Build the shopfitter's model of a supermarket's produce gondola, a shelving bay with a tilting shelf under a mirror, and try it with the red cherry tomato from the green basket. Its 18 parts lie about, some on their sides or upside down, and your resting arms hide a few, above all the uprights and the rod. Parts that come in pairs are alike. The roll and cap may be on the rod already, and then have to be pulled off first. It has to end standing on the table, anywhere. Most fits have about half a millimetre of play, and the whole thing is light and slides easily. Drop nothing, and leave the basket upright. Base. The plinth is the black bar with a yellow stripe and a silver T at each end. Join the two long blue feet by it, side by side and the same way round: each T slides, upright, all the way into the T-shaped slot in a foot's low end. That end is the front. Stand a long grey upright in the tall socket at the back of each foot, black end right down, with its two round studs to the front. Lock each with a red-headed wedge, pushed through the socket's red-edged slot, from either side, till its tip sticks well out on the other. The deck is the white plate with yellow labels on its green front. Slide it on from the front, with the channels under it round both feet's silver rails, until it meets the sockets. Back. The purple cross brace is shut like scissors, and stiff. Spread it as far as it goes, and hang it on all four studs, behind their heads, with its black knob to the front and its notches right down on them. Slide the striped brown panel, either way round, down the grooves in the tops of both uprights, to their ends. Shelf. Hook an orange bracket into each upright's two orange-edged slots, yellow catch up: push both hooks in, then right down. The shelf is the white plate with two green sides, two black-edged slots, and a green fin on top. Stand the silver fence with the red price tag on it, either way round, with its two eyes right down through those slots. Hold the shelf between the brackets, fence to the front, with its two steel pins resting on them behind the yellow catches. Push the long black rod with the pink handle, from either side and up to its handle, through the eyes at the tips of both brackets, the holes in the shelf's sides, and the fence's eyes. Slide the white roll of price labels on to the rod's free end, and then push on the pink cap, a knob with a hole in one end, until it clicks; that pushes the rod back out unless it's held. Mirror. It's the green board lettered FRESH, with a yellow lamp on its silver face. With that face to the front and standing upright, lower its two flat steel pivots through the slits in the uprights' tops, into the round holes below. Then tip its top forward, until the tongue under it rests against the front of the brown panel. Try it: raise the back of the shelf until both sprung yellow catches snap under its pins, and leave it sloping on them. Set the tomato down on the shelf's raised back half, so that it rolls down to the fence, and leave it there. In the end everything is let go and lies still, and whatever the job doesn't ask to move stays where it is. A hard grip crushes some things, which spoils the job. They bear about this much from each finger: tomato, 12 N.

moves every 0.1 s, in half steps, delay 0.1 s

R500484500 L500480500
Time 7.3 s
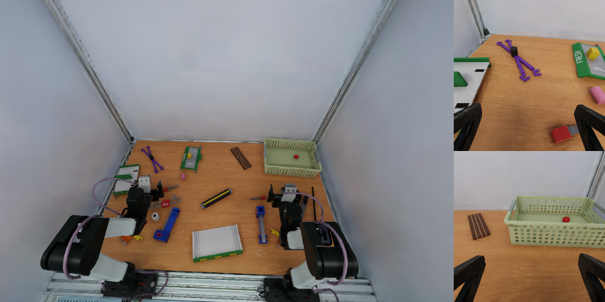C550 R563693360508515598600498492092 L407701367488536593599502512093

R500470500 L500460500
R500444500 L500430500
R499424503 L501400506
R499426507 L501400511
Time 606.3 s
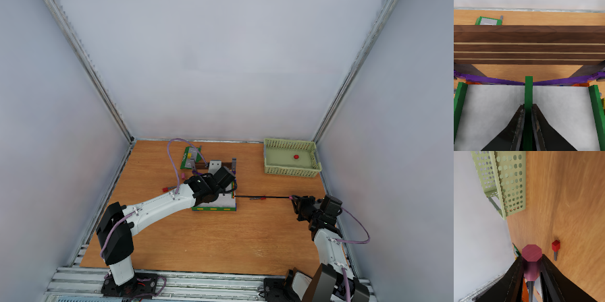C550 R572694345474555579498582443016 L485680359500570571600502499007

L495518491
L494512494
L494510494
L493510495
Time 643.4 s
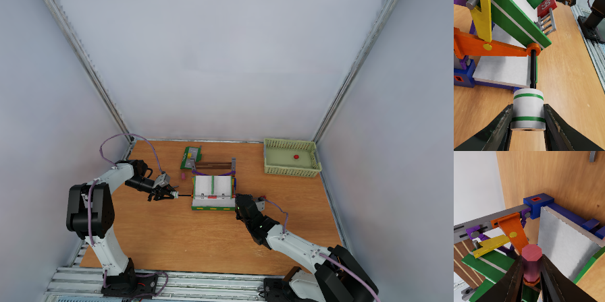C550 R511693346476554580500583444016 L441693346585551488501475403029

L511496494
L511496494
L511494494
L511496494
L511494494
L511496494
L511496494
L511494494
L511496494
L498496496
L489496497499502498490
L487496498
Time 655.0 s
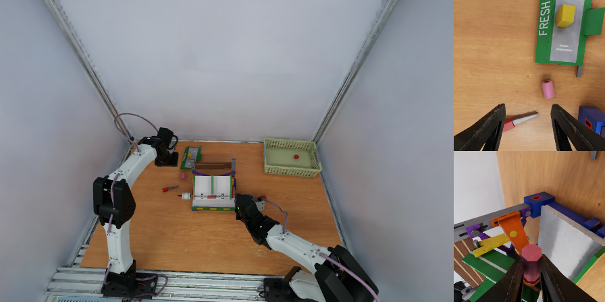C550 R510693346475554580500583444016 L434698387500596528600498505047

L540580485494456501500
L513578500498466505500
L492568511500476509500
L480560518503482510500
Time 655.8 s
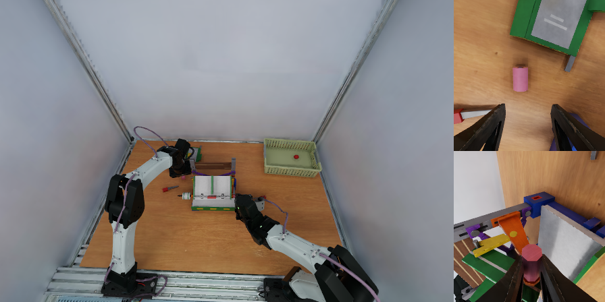C550 R510693346475554580500583444016 L443709383499597524597495522047

L480526513501496511500
L479526511501496511500
L482524509500496509500
L486514508501496506500
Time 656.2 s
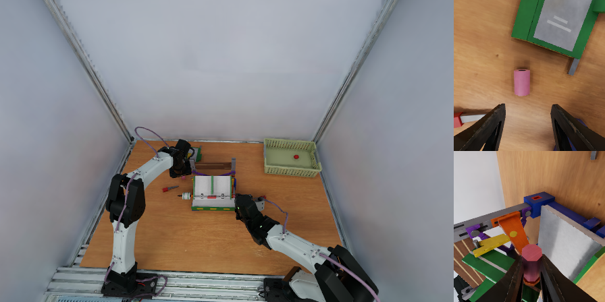C550 R510693346475554580500583444016 L442711384497597524597497523047

L489504506
L492500502
L494498501
hold
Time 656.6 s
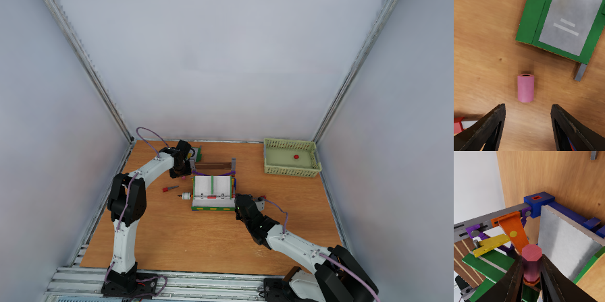C550 R510693346475554580500583444016 L441712385494597525597500524047

hold
hold
hold
hold
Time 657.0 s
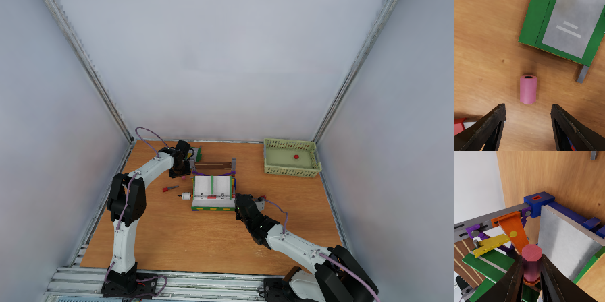C550 R510693346475554580500583444016 L440712385494597525597500525047

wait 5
L501514502
L501526506
L500534509
L501528511
L499530512
L499526512
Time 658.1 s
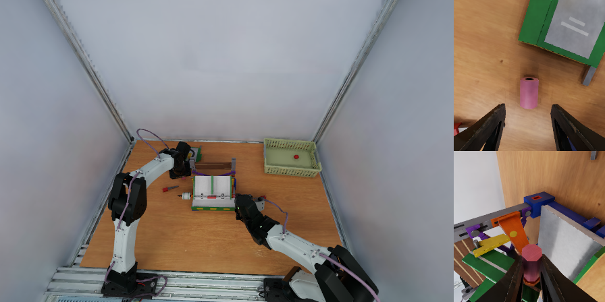C550 R510693346475554580500583444016 L440715385494597524597500525047

L501526511
L501528511
L500530509
L501528511
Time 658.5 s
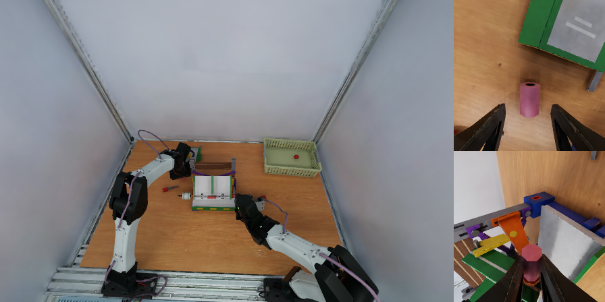C550 R510693346475554580500583444016 L440718386494597525597500525047

L500524509
L502516508
L503512505
L502510504
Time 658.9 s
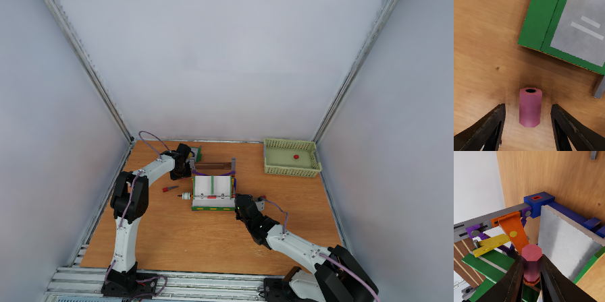C550 R510693346475554580500583444015 L439720386494597525597500526047

L502510504
L502510504
L502508504
L501506502
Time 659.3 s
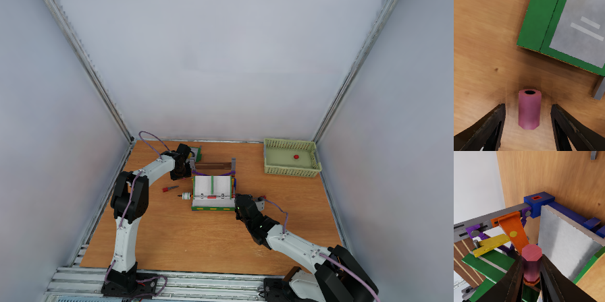C550 R510693346475554580500583444015 L440721387494597525597499526047

hold
hold
hold
L500498500501502502460
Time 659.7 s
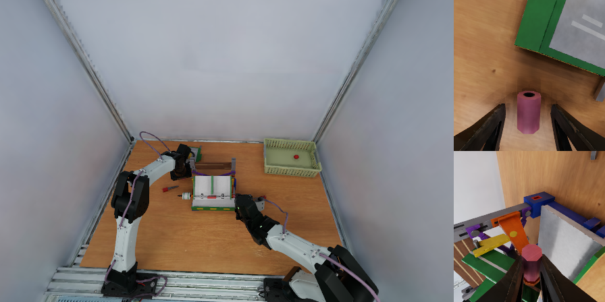C550 R510693346475554580500583444015 L440722387494597525597499525047

L500498500501502502460
L500498500500500500469
L500498500500500500482
L500498500500500500482
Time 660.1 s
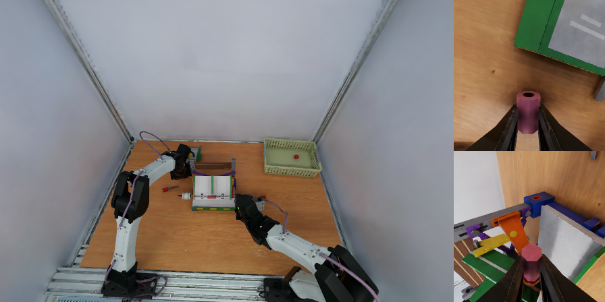C550 R510693346475554580500583444015 L440722387494597525597499524019

L500498500500500500482
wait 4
L500486500
L500474500
L502454499
L502436499
L502424504
L502420504
L489426497505506502490
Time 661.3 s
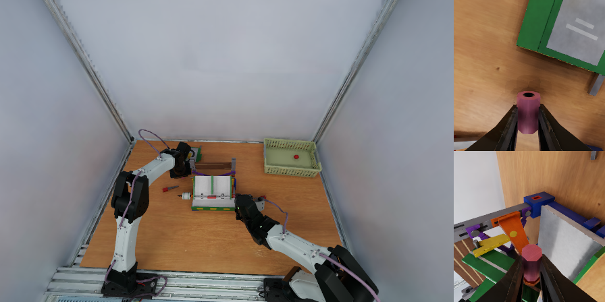C550 R510693346475554580500583444015 L440718387494597523597501524019

L476428490507512501490
L447414474512528505490
L417404456515540510490
L393400432517558516490
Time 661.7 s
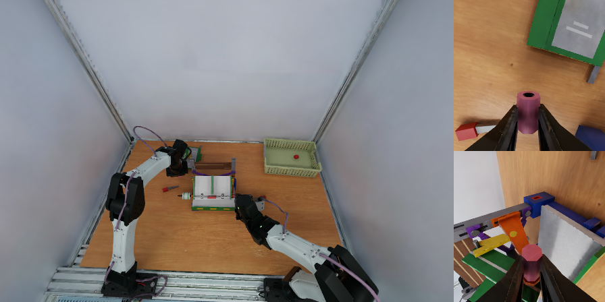C550 R510693346475554580500583444015 L435712384493597523598502518019

L384396424522570520490
L387410408526580527490
L395428397526586531490
L409456390525590539490
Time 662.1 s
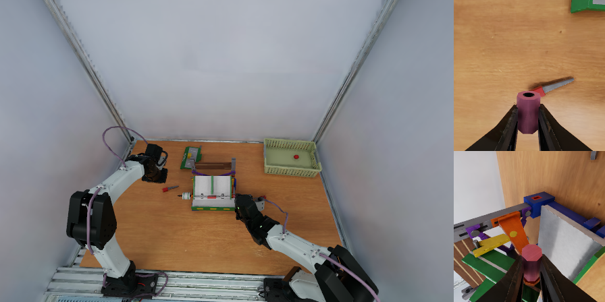C550 R510693346475554580500583444015 L415699368492595530599511491019

L420474389524592541490
L464486415523596540490
L502490444522602536490
L560484488521608530490
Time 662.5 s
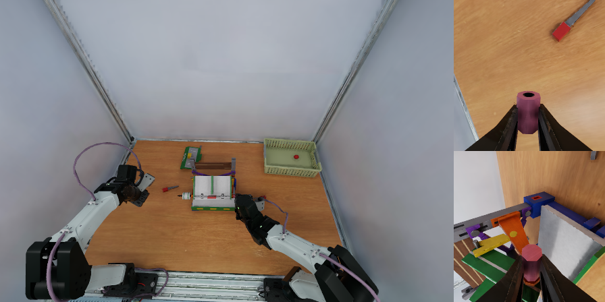C550 R510693346475554580500583444015 L402697347490591541585529456019

L597484512519612522490
L620480520517610518490
L631478516516610514490
L622478507517600511490
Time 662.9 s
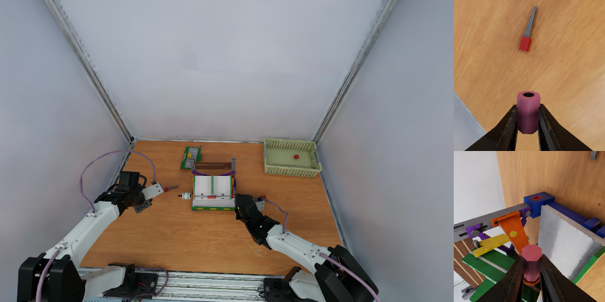C550 R510693346475554580500583444015 L413696346503588547549540423019

L615476502518592508490
L603476502516574505490
L594476502515558503490
L576478507513538500490
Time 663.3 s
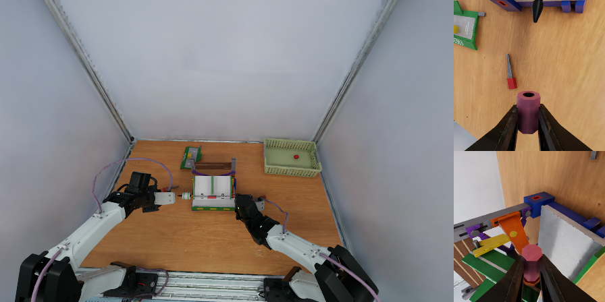C550 R510693346475554580500583444015 L427695345517587547511545412019

L560478511510522497490
L540478515509512495490
L527476517508506494490
L521476518510504493490
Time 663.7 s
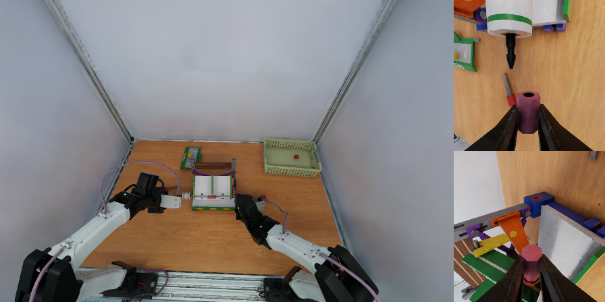C550 R510693346475554580500583444015 L434695343522587545500546411020

L518474517510504493490
L518474517510504493490
L519476515508504494490
L518478513508504494490
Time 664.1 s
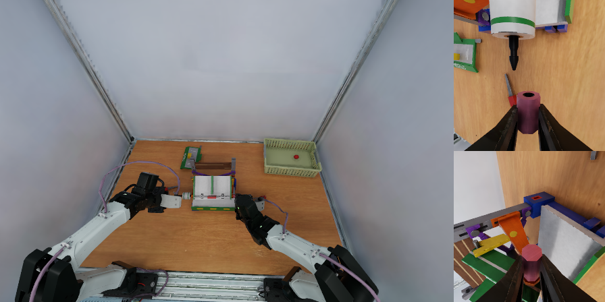C550 R510693346475554580500583444015 L434695344522586546500547412020

L515484510506502494490
L509492504
L504498500
hold
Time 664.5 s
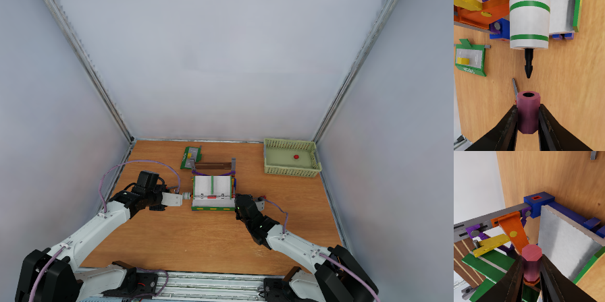C550 R510693346475554580500583444015 L436692346525584548500550413020

hold
hold
hold
L506500499
L512502501
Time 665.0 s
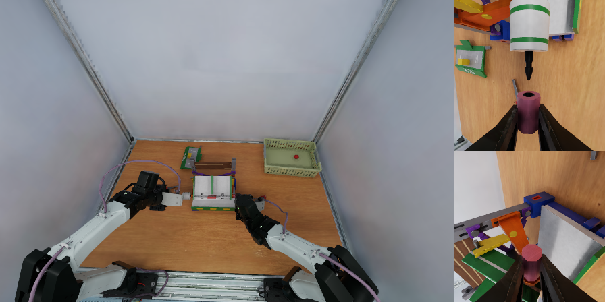C550 R510693346475554580500583444015 L437692346525584548500550413020

L514502501
L509502504
L503502505
L501504506
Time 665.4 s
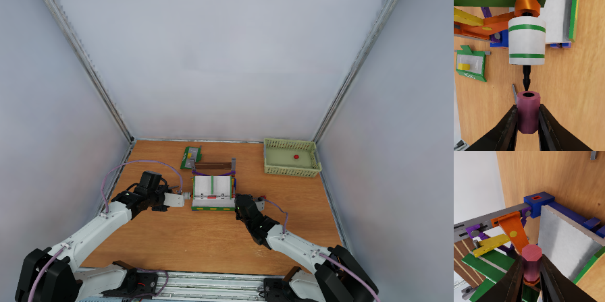C550 R510693346475554580500583444015 L439692345527584548499550413020

L503504505
L503504505
L505504504
L505504504
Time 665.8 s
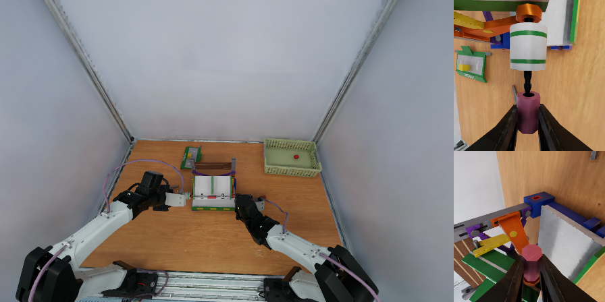C550 R510693346475554580500583444015 L440692345526584548500550413020

L506502503
L504502503
hold
hold
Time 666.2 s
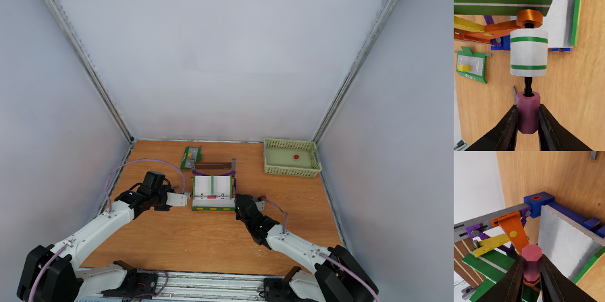C550 R510693346475554580500583444015 L441692346526584548500550413020

hold
L505502502
L512502501
L516502500
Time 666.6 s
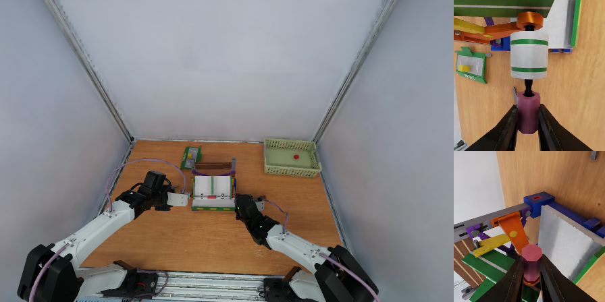C550 R510693346475554580500583444015 L442693346525584548500550413020

L519500501
L513502500
R497500499 L515500499
R495500498 L514500497
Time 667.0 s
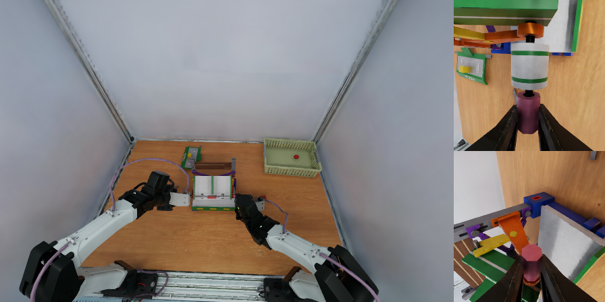C550 R510693346475554580500583444016 L444693346524584549500550413020

R492500498 L514498497
R487500498 L514498497
R489500497 L509500500
R490500498 L508498498
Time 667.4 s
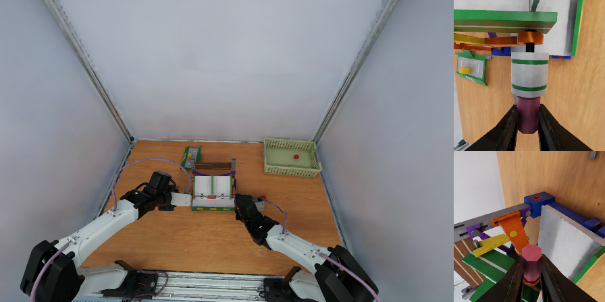C550 R510693346476554580500583444016 L445693346523584549501550414020

R496500502 L505500497
R504502503 L499500498
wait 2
L503500496498504496490
L504500498498504496490
L505500497498504496490
L504500498
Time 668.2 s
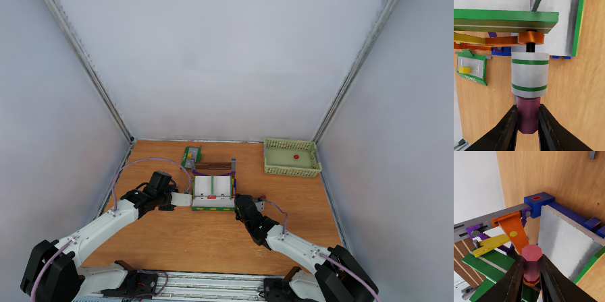C550 R510693346476554580500583444016 L445693346523584549501550413020

hold
hold
hold
hold
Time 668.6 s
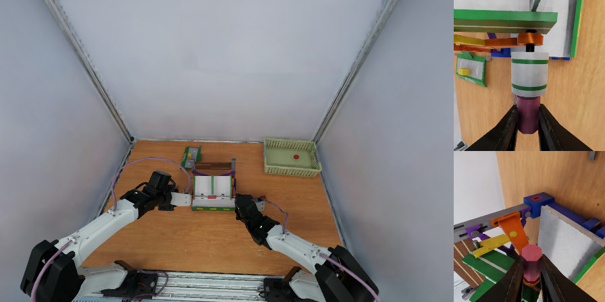C550 R510693346475554580500583444016 L445693346525584548500550413020

hold
R498500501 L497500499500500500528
L496498500501498502528
R496500500 L496500500501498502525
R496500500 L490498503502496504500
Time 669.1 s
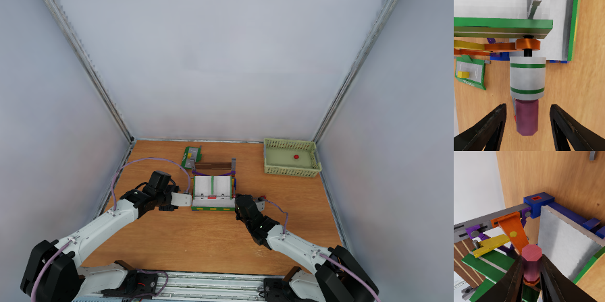C550 R510693346475554580500583444016 L446693345527584547500549413045

R494500501 L488498504503496505500
R494500501 L487500505503496505500
R494500501 L485500506504494507500
R494500501 L485500506504494507500
